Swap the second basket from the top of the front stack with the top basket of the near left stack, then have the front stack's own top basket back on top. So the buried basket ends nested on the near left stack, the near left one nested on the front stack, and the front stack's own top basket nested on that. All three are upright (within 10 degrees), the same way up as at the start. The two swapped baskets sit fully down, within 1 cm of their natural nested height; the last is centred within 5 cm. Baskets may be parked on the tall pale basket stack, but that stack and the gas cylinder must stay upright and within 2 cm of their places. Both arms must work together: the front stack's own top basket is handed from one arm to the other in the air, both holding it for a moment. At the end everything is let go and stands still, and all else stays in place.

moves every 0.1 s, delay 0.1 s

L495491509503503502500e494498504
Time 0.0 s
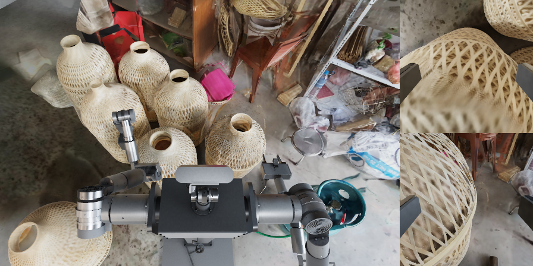C561 R614802380503536593600499497080e621777229 L401802398500600500497500600080e423774344

R502498501 L485469531510513506500e479493515
R502498501 L471436555519525513500e460483529
R502499501 L462405567525533520500e444472538
R502499501 L463384566525538527500e433460540
L468376554523538533500e428450537
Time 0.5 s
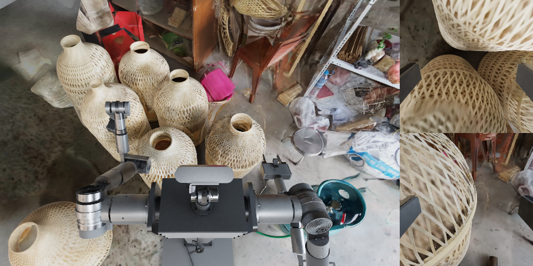C561 R614802380503536593600499497080e621777229 L387764426483590539549473583080e405764356

L476382538518535536500e431446528
L484400522513530535500e440447520
L489426510508522528500e454457511
L493458503503511517500e472472505
L497485501501503507500e489489501
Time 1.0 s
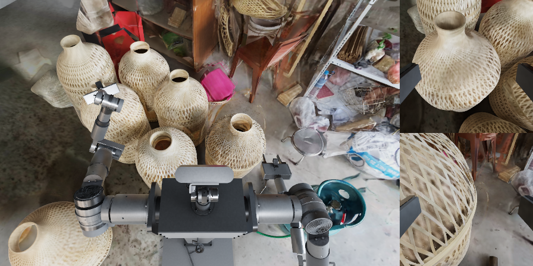C561 R614802380503536593600499497080e621777229 L380718437468564570590498543080e379742367

hold
L501504500
L502505500
L502504500
L501503500
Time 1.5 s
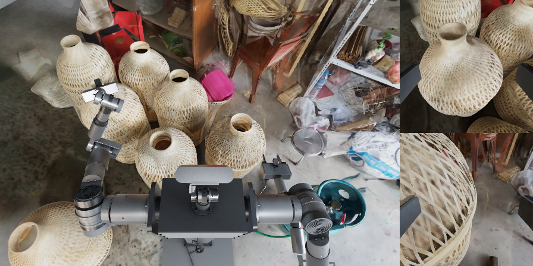C561 R614802380503536593600499497080e621777229 L380717437467563570590499543080e376740367

hold
hold
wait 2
R496496505501498501500e505502505
R486485517503494503500e520507518
R475470530505489505500e539511535
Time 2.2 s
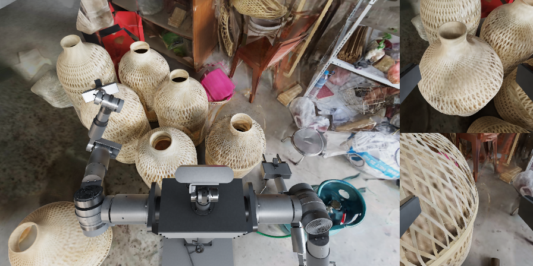C561 R612799383499534594600501501080e627777235 L380717437467564570590499543080e376740367

R467458537506484505500e556510551
R464451537505480504500e567503564
R467450531503479501500e572492570
R476453523501480498500e572478569
R487459515499483496500e568466563
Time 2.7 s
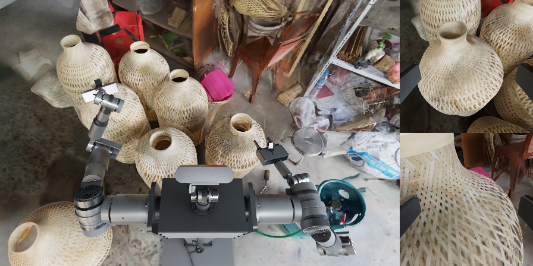C561 R593777399464529589593510535080e655776260 L380717437467564570590499543080e376740367

R497465509497487494500e558459552
R507472505497491493500e546459539
R511479504498494494500e533465525
R509489502498497496500e519477514
R505494501e507491506
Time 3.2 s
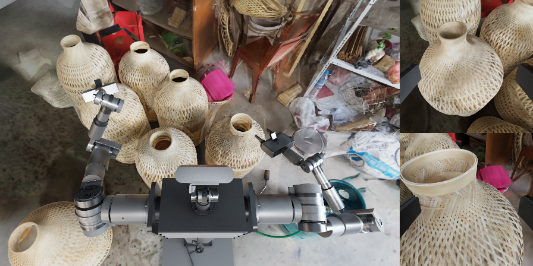C561 R594765400453538580587506549080e677761279 L380717437467564570590500543080e376740367

R502498501
hold
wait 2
R497499501e499502505
R489499504498497499500e496506517
R478497506496493499500e492510533
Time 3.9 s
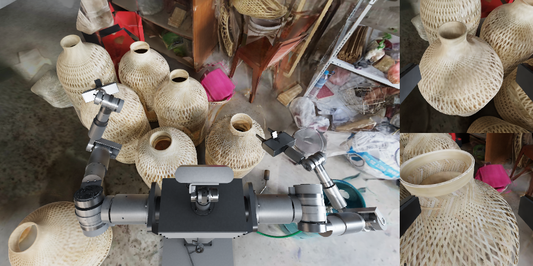C561 R593766401452540578586506550080e678760285 L380717437467564570590500543080e376740367

R469491509496491498500e489511547
R463486508496488496500e487507557
R460481506497485495500e486501563
R463478504498485493500e486494562
R469479501499486492500e487489557
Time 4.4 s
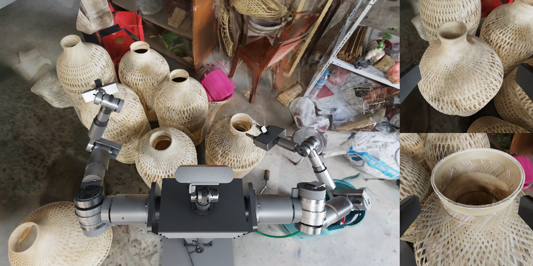C561 R575762402440553560573505568080e673762308 L380717437467564570590500543080e376740367

R477482499500489493500e490487544
R487487500500494496500e494490527
R495493501501497498500e497496512
R499498501
hold
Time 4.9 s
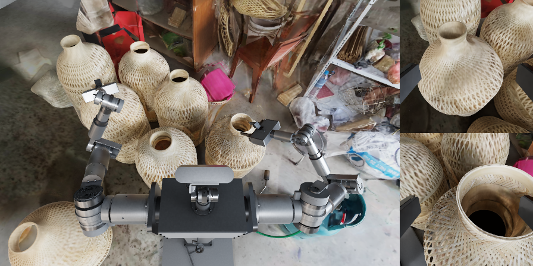C561 R568757402438557553565500576080e669758323 L380717437467564570590500543080e376740367

hold
hold
R496504501500500500474
R492508503500500500474
R490510503500500500491
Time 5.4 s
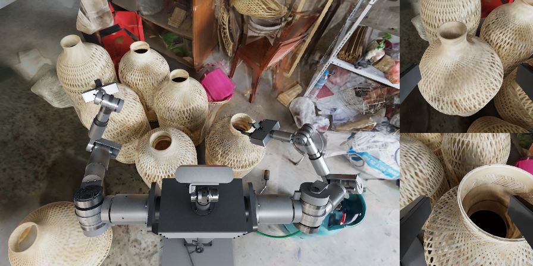C561 R567758403438557553565500576057e668759324 L380717437467564570590500543080e376740367

R490510502
R491510502
R491510503
R491510503
R491510503
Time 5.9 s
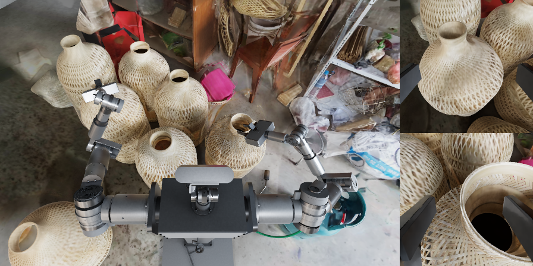C561 R562763404438557553565500576055e665762325 L380717437467564570590500543080e376740367

R491510504
R491510504
R492510504e490510500
R492511504e490510499
R491511503
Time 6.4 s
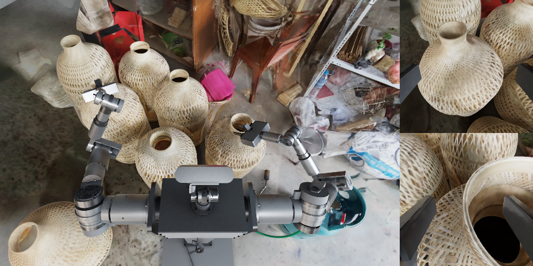C561 R558769407438558553565500576055e661766326 L380717437467564570590500543080e376740367

R492510504
R492510504499500501500
R492510504
R496506503
R496506502
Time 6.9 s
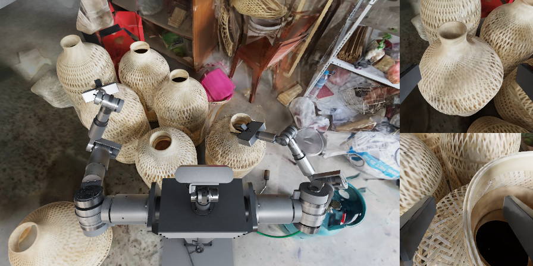C561 R555773409437557553565501576055e658768326 L380717437467564570590500543080e376740367

R495507504
R495506503
R496506503
R496506503
R497504501
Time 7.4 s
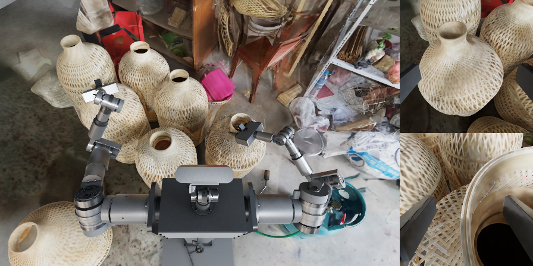C561 R553776411437557553565501576055e656770327 L380717437467564570590500543080e376740367

R498503501
R498503502
R498502501500500500460
R499501500500500500460
R500500499500500500466
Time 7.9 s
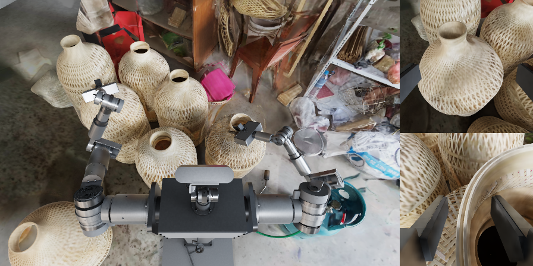C561 R552777412437557553565500576027e655770327 L380717437467564570590500543080e376740367

R500500499500500500480
R500501500500501500481
R500501500499501500481
R500498499
R499495500
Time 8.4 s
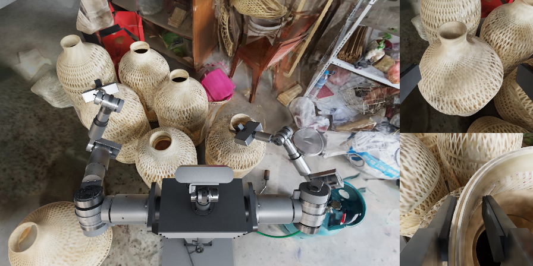C561 R552777412438557554565500576020e655770327 L380717437467564570590500543080e376740367

R500492500
R500489500
R500487501
R500486501
R500491501
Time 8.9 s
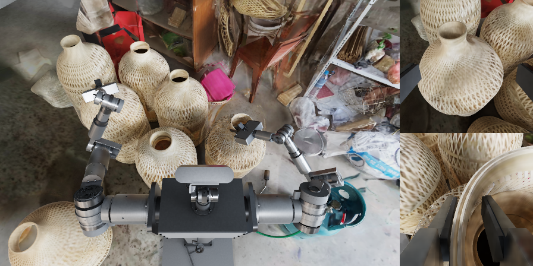C561 R552773412438559553566501576019e655769329 L380717437467564570590500543080e376740367

R500497501
R500499500
hold
R499497501e498500502
R497488505501498499490e491501508
R494476509502497499490e482500517
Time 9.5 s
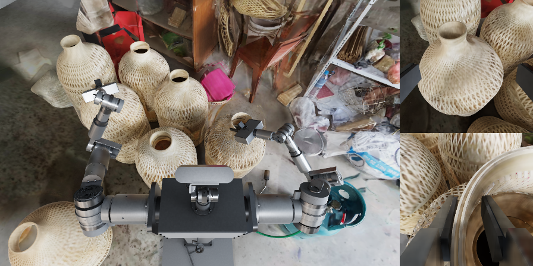C561 R552771412438559552565500576019e651768333 L380717437467564570590500543080e376740367

R490465511502496500490e474499524
R488457509502495500490e466497530
R486451506502493500490e459494534
R485448501501491500487e454490536
R484447494500489501487e451486535
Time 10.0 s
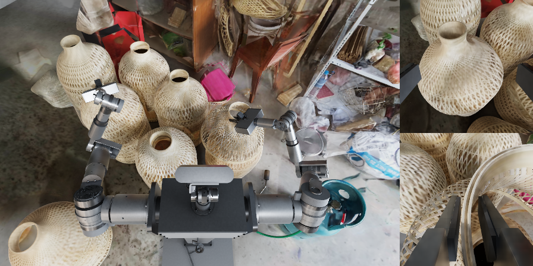C561 R547750415434559546556498583014e635766347 L380717437467564570590500543080e376740367

R483448488500487502487e450484532
R485452482500486502490e451481528
R486458478500486502490e454480524
R488465477500486502490e459481519
R491472478500487502490e466482515
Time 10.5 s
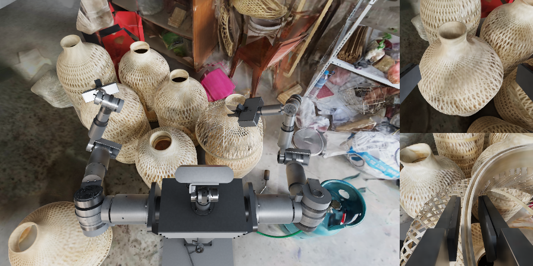C561 R541728406423559527533500594014e613758360 L380717437467564570590500543080e376740367

R493479483500490501490e474486510
R495487490500494500490e484490506
R498494496e494496503
hold
hold
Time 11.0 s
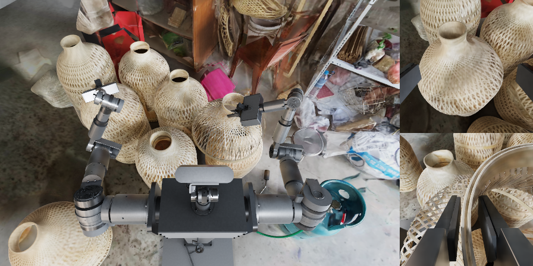C561 R539722401421558519523501597014e604753364 L380717437467564570590500543080e377740368

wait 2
L510500505499504500500e503499502
L537500519498514501500e513496507
L574499532497526502500e525492512
L611498537497536502500e537488516
L642494532498544501500e547483518
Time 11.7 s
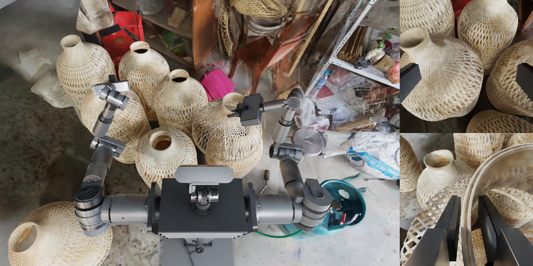C561 R539722401421558519523501597014e604753364 L403718447487566574599503515080e383738370

L665490516499549499500e554478518
L677484494501550498500e557474515
L602489490501528498500e535483508
L599486477501527497500e535482506
L639479458502539496500e547474506
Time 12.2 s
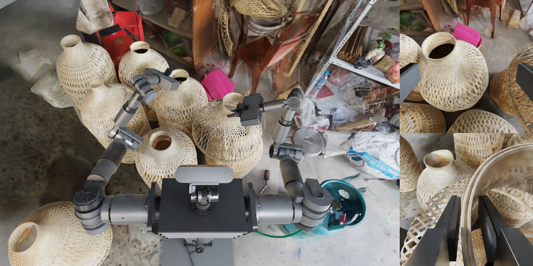C561 R539722401421558519523501597014e604753364 L483713449547565560577503437080e409726377

L641474442502539494500e552470503
L614475441502532493500e544475500
L582480450502523495500e533481498
L547488468501513497500e521487498
L517495488500505499500e508495499
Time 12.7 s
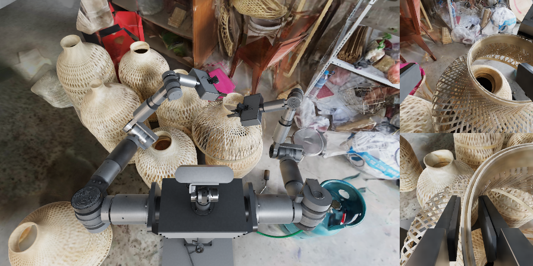C561 R539722401421558519523501597014e604753364 L537701422577557529535500406080e427717378

L503499498
hold
hold
hold
L502504503500500500474
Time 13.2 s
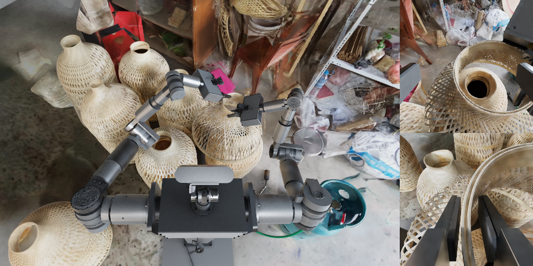C561 R539722401421558519523501597014e604753364 L537701422577557528534500406080e429715378

L504509506500499501474
L505511506499499502491
L506511505e497494502
L506510505e495494502
L504511507500500502500
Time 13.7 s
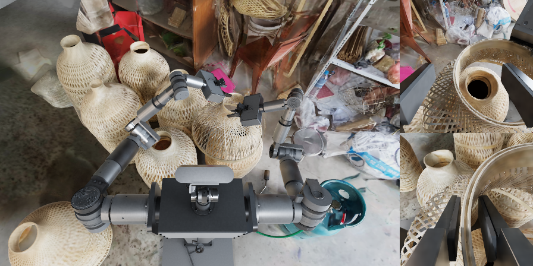C561 R539722401421558519523501597014e604753364 L540706425576558528534500406055e429715378

L504511506
L506510505499500501500
L506511505499500502500
L506510504
L506510503499500501500e500495501
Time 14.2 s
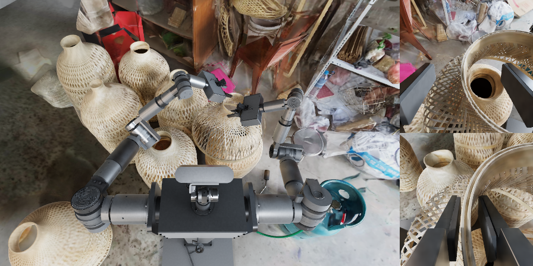C561 R539722401421558519523501597014e604753364 L543711428574561527534500406055e430714378

L506510503e500493501
L502506504
L502505502500500501500
L504507502499500502500
L505507502
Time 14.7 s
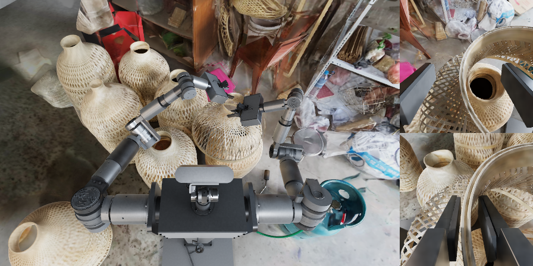C561 R539722401421558519523501597014e604753364 L545716430573563527535500406055e431713378

L505505501
L504506501
L503506501
L503505501500500501500e500495501
L503504501e500494501
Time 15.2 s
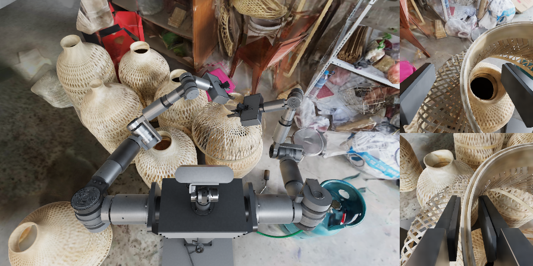C561 R539722401421558519523501597014e604753364 L547719430573563526534500406055e432713377

L501504502
L502504501499500501500
L502503501
L502503501
L502503500
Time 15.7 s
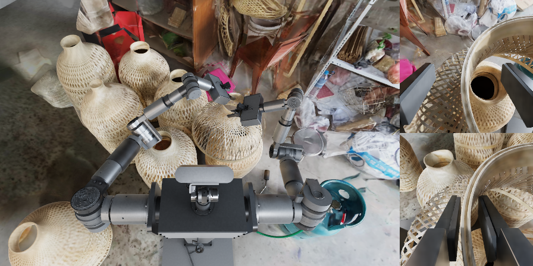C561 R539722401421558519523501597014e604753364 L548720431572564526534499406055e433712377

L501502500
L501502500
L502502500
L502502501
L501502501
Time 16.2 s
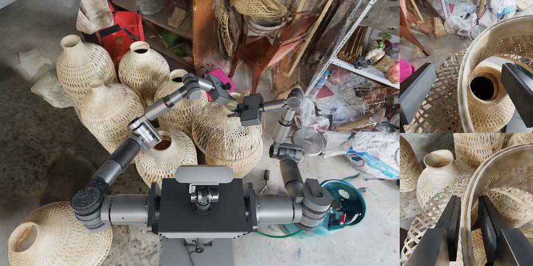C561 R539722401421558519523501597014e604753364 L549721431572564526534499406055e433712377

L501502500500500501500
L501503500
L502502500
L502502500
L501502500
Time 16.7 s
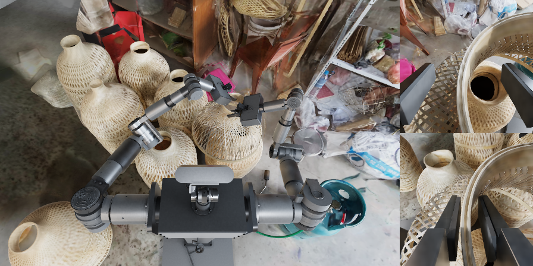C561 R539722401421558519523501597014e604753364 L549722431572565526534500406055e434712377

L501502501
L501502501
L501501500499500501460
L500500500500500501460
L500499500500500500465
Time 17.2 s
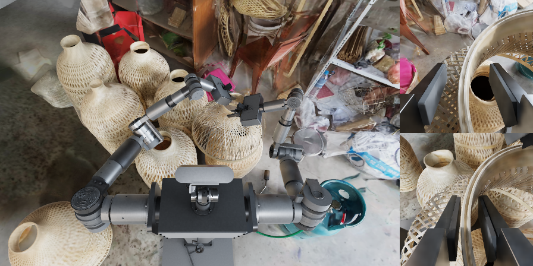C561 R539722401421558519523501597014e604753364 L550723431571566526534499406020e435712377

L500501500500500500480
L500500500500499500488
L500500499500500500489
L500501499500500500489
L500501500
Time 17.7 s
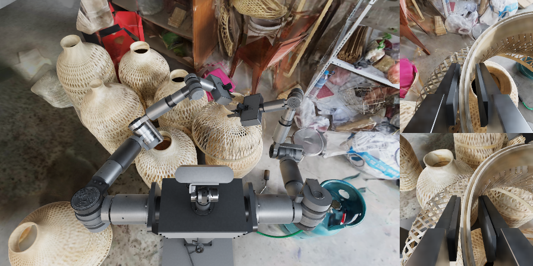C561 R539722401421558519523500597014e604753364 L550723432571565526534500406012e435711377

hold
hold
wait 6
R500500500500500500519
R500500500500500500519
R500500500500500500509 L500500500500500500490
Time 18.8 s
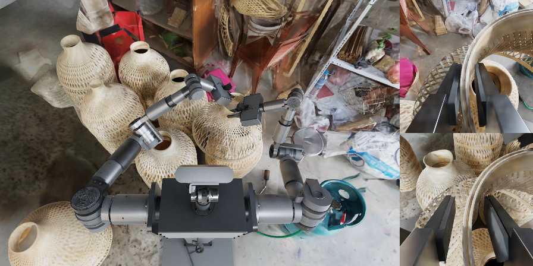C561 R539722401421558519523500597027e604753364 L550723432571566526535500406010e435712377

L500499500500500500490
L500500500500500500490
hold
R501495500500500502500
R503489499501500504500
R504487499501500504500
R505487499501500504500
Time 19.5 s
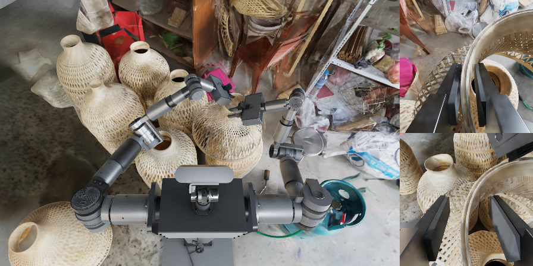C561 R540719401419555519523500597032e604752365 L550724432571566526535500406010e435712377

R507488499501500504528
R508489499501500503528
R508489499501500503509
R509489498501500503500
R511491498500500503500
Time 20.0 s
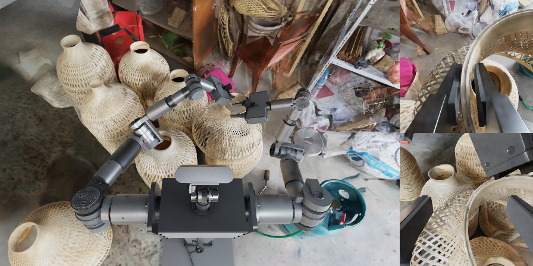C561 R543712400415549520523500597060e605751365 L550724432571566526535500406010e435712377

R512492498
R511495498500501501500
R510496498
R509498499501500501500
R508499499e513502498
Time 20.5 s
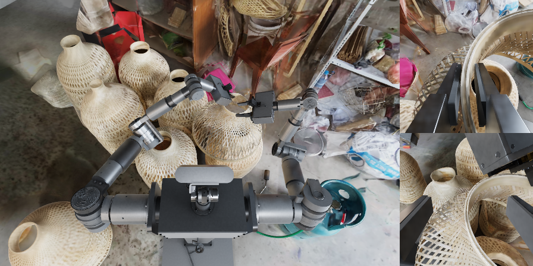C561 R549709399414546520523500597060e608750366 L550724432571566526535500406010e435712377

R508500499e514501498
R509501499
R507500499
R504500500
R503500500
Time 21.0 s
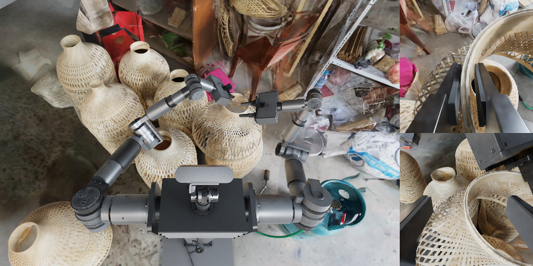C561 R552709398414546521523500597060e612750365 L550724432571566526535500406010e435712377

R504499499
R505499499e510501498
R505500499e511501498
R505501500
R504500500
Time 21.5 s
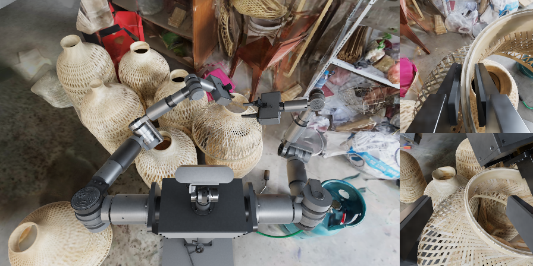C561 R555708397414546521523500597060e615750365 L550724432571566526535500406010e435712377

R503500500
R506497499500500502500
R510494498
R507497499
R502499500e506501499
